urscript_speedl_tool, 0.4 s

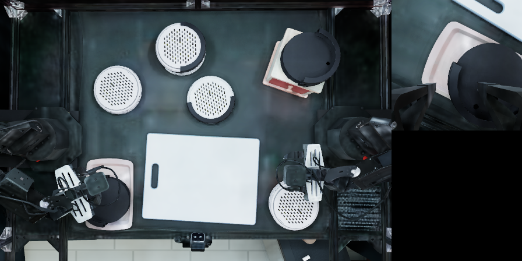R 265 800 -88, -42 91 -1, 1 0 -100, 50. L -312 787 -137, 20 98 9, 44 -1 -90, 60. Camera 867, -1 100 3, 100 1 0

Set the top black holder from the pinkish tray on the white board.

speedl(in_tool([0.000, 0.000, 0.000, 0.00, 0.00, 0.00]), a=5) # right
rq_move(46) # right
speedl(in_tool([-0.007, -0.001, 0.034, 0.00, 0.00, 0.00]), a=5) # left
rq_move(19) # left
